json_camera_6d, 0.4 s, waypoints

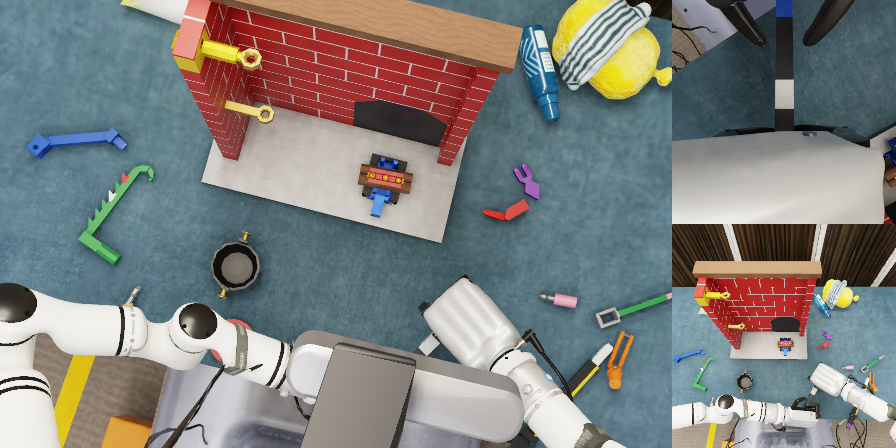R 151 141 1223, -10 20 97, -70 -71 7, 16, tips -13 81 127, -11 121 133, -17 90 80, -35 89 75, -54 94 72. L 96 194 1209, 42 -32 85, 70 70 -9, 28, tips 21 70 129, 23 121 135, 24 86 78, 40 87 71, 58 93 65. Camera 1360, 0 -18 -98
{"right": {"position": [0.151, 0.141, 1.223], "rotation": [-0.704, 0.676, -0.217, -0.702, -0.708, 0.074], "gripper": 0.016, "thumb": [-0.013, 0.081, 0.127], "index": [-0.011, 0.121, 0.133], "middle": [-0.017, 0.090, 0.080], "ring": [-0.035, 0.089, 0.075], "little": [-0.054, 0.094, 0.072]}, "left": {"position": [0.096, 0.194, 1.209], "rotation": [0.568, -0.634, -0.525, 0.705, 0.704, -0.087], "gripper": 0.028, "thumb": [0.021, 0.070, 0.129], "index": [0.023, 0.121, 0.135], "middle": [0.024, 0.086, 0.078], "ring": [0.040, 0.087, 0.071], "little": [0.058, 0.093, 0.065]}}

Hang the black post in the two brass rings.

{"right": {"position": [0.151, 0.141, 1.223], "rotation": [-0.704, 0.676, -0.218, -0.702, -0.708, 0.073], "gripper": 0.000, "thumb": [-0.013, 0.081, 0.127], "index": [-0.011, 0.122, 0.133], "middle": [-0.017, 0.090, 0.080], "ring": [-0.035, 0.089, 0.075], "little": [-0.054, 0.094, 0.072]}, "left": {"position": [0.114, 0.180, 1.235], "rotation": [0.566, -0.630, -0.532, 0.705, 0.705, -0.084], "gripper": 0.034, "thumb": [0.021, 0.070, 0.129], "index": [0.023, 0.121, 0.135], "middle": [0.024, 0.086, 0.078], "ring": [0.040, 0.087, 0.071], "little": [0.058, 0.093, 0.065]}}
